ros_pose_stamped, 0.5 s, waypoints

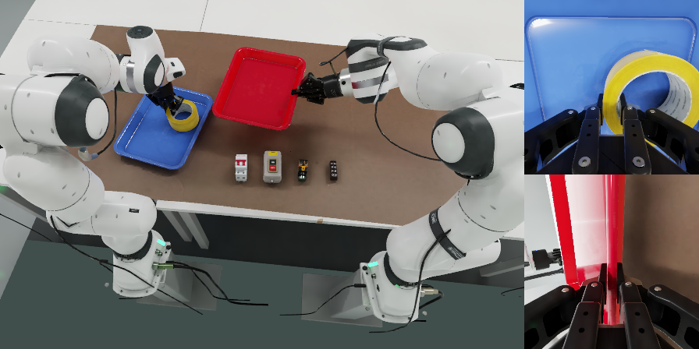R 522 -50 136, 14 85 -51, -8 -51 -86, 11. L 466 397 46, 0 0 -100, -19 -98 0, 21. Camera -235 9 988, 45 3 -89, 10 -100 2
right_pose: {position: {x: 0.5216, y: -0.0497, z: 0.1359}, orientation: {x: -0.868, y: 0.069, z: -0.042, w: 0.491}}
right_gripper: {position: 0.0114}
left_pose: {position: {x: 0.4657, y: 0.3973, z: 0.0455}, orientation: {x: 0.995, y: -0.097, z: 0.000, w: 0.001}}
left_gripper: {position: 0.0210}

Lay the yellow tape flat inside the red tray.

right_pose: {position: {x: 0.5361, y: -0.0315, z: 0.1319}, orientation: {x: -0.863, y: 0.084, z: -0.048, w: 0.496}}
right_gripper: {position: 0.0000}
left_pose: {position: {x: 0.4676, y: 0.3970, z: 0.1318}, orientation: {x: 0.995, y: -0.097, z: 0.000, w: 0.001}}
left_gripper: {position: 0.0000}
